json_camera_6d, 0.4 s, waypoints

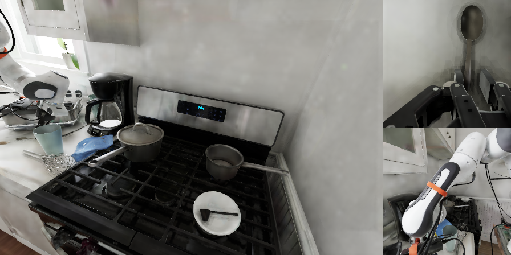R -768 43 782, -51 83 25, -38 -47 80, 26. Camera 480, 11 -89 -44
{"arm": {"position": [-0.768, 0.043, 0.782], "rotation": [-0.775, -0.313, -0.549, -0.377, -0.469, 0.799], "gripper": 0.026}}

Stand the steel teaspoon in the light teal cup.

{"arm": {"position": [-0.765, 0.051, 0.778], "rotation": [-0.784, -0.304, -0.541, -0.386, -0.444, 0.809], "gripper": 0.000}}
